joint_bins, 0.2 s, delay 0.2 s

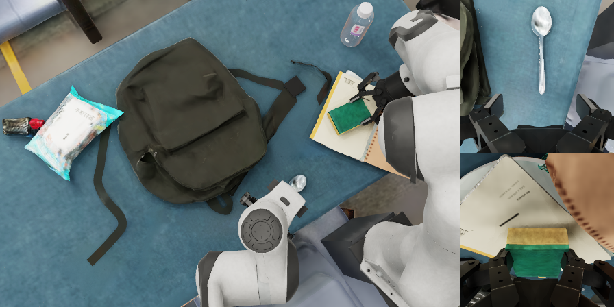R joints 17 27 -54 -143 62 113 -34, 339 -392 43, 10 62 -78, -99 16 0, 53. L joints -37 -15 -14 -168 -24 161 3, 244 -23 122, 4 -16 -99, -97 -24 0, 85. Camera 250 79 1181, 16 -10 -98, -55 -84 0

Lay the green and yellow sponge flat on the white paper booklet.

128 127 128 128 128 128 128 39 128 128 128 128 128 128 128 255
